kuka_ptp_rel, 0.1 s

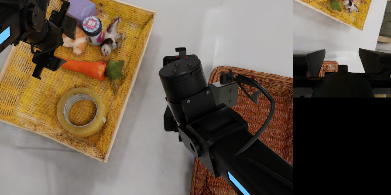R joints 30 102 57 -6 10 107, 389 -48 211, 56 18 -81, 81 11 58, 71. L joints -3 137 97 -37 12 -76, 481 192 109, 15 -19 -97, -93 29 -20, 51. Camera 170 -19 897, 26 2 -96, 9 -100 0

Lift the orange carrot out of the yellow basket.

R: PTP_REL {A1 -0.14, A2 0.96, A3 1.63, A4 -1.57, A5 -0.58, A6 2.29}
R: GRIP(70.0)
L: PTP_REL {A1 0.07, A2 2.66, A3 4.88, A4 -4.56, A5 0.18, A6 -2.12}
L: GRIP(50.0)
